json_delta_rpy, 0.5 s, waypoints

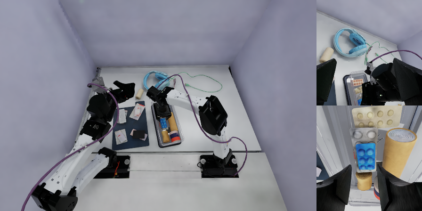R 251 10 61, 11 4 -99, 21 -98 -2, 43. L 304 200 320, 98 -17 -1, -13 -77 62, 96. Camera -114 37 846, 51 0 -86, 0 -100 0

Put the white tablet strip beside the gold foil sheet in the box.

{"right": {"position": {"x": -21.2, "y": -72.7, "z": 59.5}, "rotation": {"roll": -0.2, "pitch": -0.5, "yaw": -1.6}, "grip": 0.98}, "left": {"position": {"x": 0.0, "y": -0.1, "z": 0.3}, "rotation": {"roll": 0.0, "pitch": -0.1, "yaw": 0.0}}}
